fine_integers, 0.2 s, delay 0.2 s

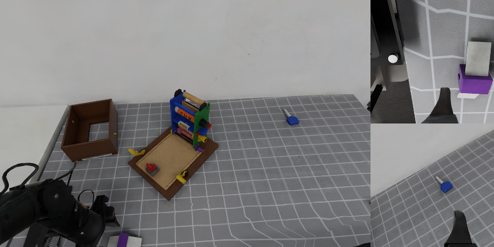R 274 -325 315, 81 -18 -56, -39 -87 -29, 40. L 126 229 66, -3 -26 -97, 100 -5 -2, 52. Camera 11 38 597, 66 2 -75, 0 -100 -3
27374,-32489,31513,-26058,7683,-14449,3991,12645,22930,6570,21396,20489,-3008,5164

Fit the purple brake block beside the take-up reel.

27373,-32485,31511,-26063,7674,-14448,4046,12968,22402,5216,21456,20253,-2771,5222
